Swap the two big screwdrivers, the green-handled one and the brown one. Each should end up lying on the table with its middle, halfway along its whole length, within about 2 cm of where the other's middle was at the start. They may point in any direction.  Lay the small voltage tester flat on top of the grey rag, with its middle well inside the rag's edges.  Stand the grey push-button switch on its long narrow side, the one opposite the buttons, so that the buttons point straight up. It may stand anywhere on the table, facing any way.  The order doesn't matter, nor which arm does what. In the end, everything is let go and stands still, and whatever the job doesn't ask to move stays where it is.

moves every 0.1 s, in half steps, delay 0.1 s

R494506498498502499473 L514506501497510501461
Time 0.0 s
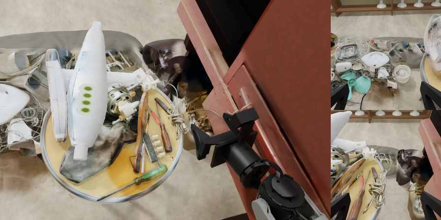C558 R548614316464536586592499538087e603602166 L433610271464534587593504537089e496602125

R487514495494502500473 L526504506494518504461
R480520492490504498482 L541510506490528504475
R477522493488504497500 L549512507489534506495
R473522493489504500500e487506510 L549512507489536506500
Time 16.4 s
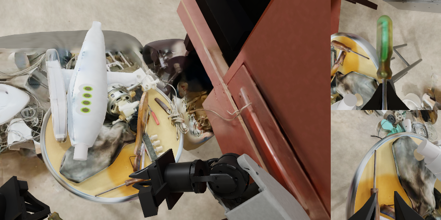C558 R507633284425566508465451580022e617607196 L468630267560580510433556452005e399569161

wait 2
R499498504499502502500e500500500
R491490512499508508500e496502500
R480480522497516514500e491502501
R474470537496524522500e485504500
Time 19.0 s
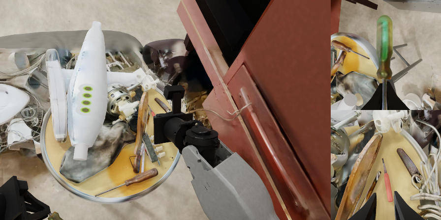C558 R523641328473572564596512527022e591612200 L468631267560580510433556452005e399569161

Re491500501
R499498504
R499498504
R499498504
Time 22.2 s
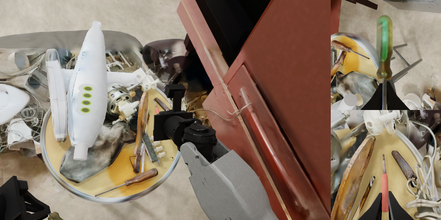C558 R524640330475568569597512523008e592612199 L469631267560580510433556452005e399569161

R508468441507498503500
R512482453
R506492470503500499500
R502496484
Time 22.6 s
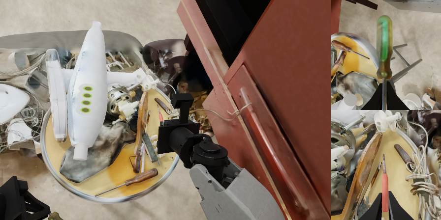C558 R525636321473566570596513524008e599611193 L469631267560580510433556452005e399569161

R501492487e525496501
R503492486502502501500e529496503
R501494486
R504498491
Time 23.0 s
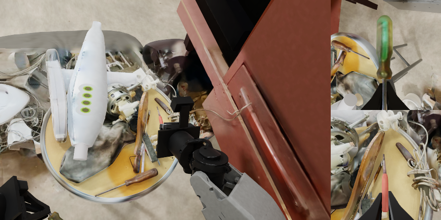C558 R525633319474564572596512524008e602610193 L469631267560580510433556452005e399569161

R500500494
hold
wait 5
R473498487501498498500
R446498474500496496500
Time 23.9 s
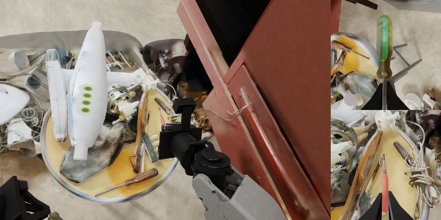C558 R525634318475565572597511524008e601610192 L469631267560580510433556452005e399569161

R452498479
R453494483499498497500
R451494483500498494500e476504512 Le489486506
R438494477499496493500e469506513 Le486482507
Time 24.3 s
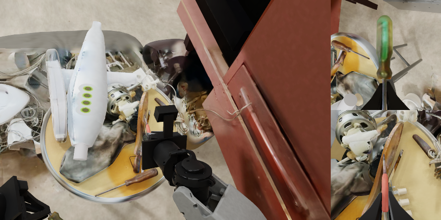C558 R515634312477566571597507525008e596611191 L469631267560579510433557452005e398569161

R424496474499494497500 L494498504
R428500482 L494494509
R442502488501500498500
R469500496e480502512 L504504495e492490503
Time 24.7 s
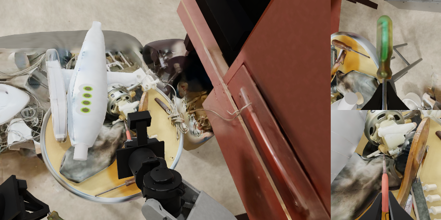C558 R501635306475568569596507529008e591611193 L468630267560580510433556452005e397567162

R493496506e508502523 L503502497e492490503
R478508506
R484508509e497502523 L497498503e495494502
R489504506e507502526 Le497494503
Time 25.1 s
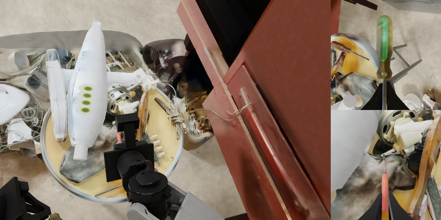C558 R498636306476568569596505528008e589612195 L468631267560580510433556452005e397566162

R470506499
R473520509
R480532512
R489526506
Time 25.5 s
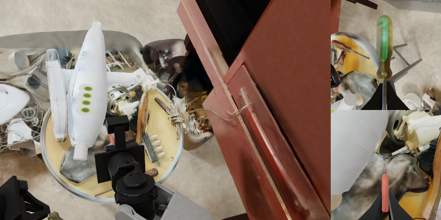C558 R494640306476568569596506528008e589612198 L469631267560580510433556452005e396566162

R496518505
R498506506500498500514 Le491488505
R498500506500498500514 Le491488505
R498498506502500501511e491500496 L495498502
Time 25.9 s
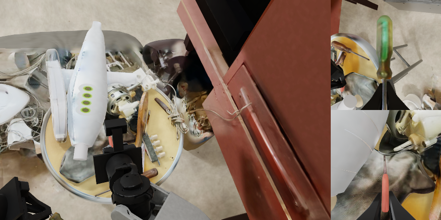C558 R493642306476568569596506528017e588612199 L469632266560580509433556452005e396565163

R499498504e491500494 L496496505
R497500501
L504504495
hold
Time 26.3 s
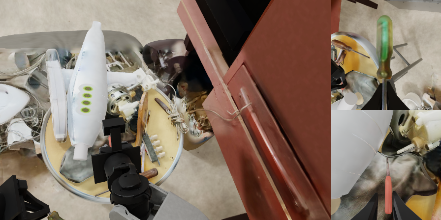C558 R492641306475568569596506528018e587612198 L468631267560580510433556452005e395564163

R502488494
R503488493e511500504 Le497496501
R504478489
R511468478503492503529
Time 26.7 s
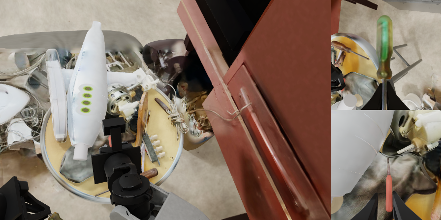C558 R492640305475568569596507528018e590612198 L469631267560580510433556452005e395564163

R513460467504484506529
R517468451507474509518e578490477 L507500505
R521478448509468510505e600486488 L513500510
R523482438512468509500 L522498515
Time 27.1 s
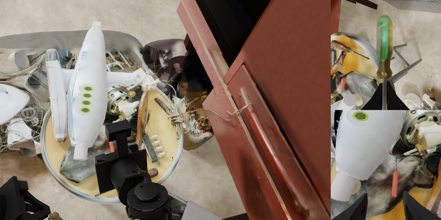C558 R493631297459562567589512544044e601610197 L469631268560580510433556452005e395564164

R521482435512466509500 L531496519e503506529
R512482432512470509500 L530498516e502504529
R508490430510474508500 L522494520
R501494434508478507500 L515492521
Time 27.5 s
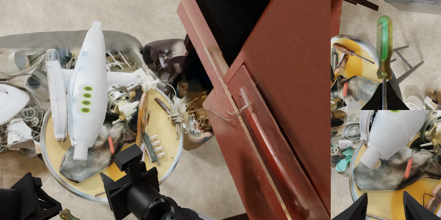C558 R494628284441553560577515563044e620606198 L474631270560579510433557452005e396566168

R501496434506478507500 L516496515
R500494440506480507500 L513500510
R504496448507484505500 L512500507
R502496458505486504500 L510498506
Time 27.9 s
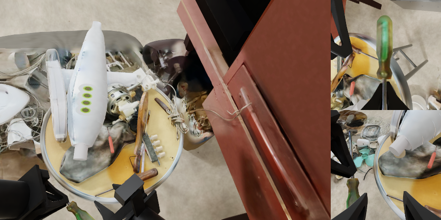C558 R493626272430548553566516573044e629602198 L476630272560579510433557452005e397567170

R500498474503492503500 L507498503e496494511
R501498481504494501500 L504500501e494490509
R499496480504494501500
R501498477503492503500 L496496505
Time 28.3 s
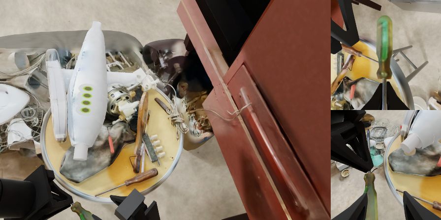C558 R492626267426545550562516577044e633600199 L478630272560579509433557453005e397567172

R503498486e520492521 L499498504e497496501
R503500488
R502500494e514494529 Le497496501
R501494498502498501500
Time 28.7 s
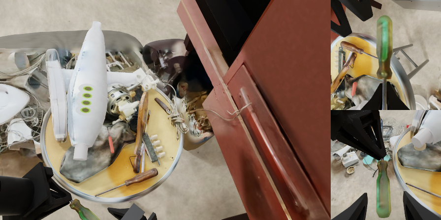C558 R492627263424545548560517579044e636599201 L477630273560579510433557453005e396566172

R499490497504494501500
R501496496e512494520 Le497496501
R499498491501496503500
R500498496e511494526 Le497496501
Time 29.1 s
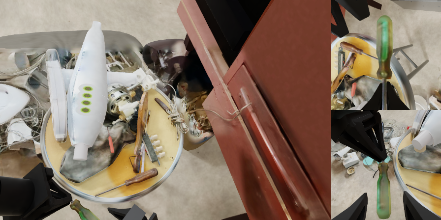C558 R492626261423543546557516580044e638598204 L478630273560579510433557453005e396566172

R501496496
hold
hold
hold
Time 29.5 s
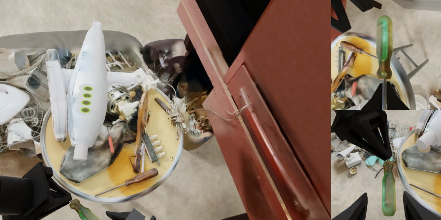C558 R492625261422543545556517581044e639598207 L477630273560579510433557453005e396565172

hold
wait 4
R482512512502498501495
R467522523502498501496
R453530537
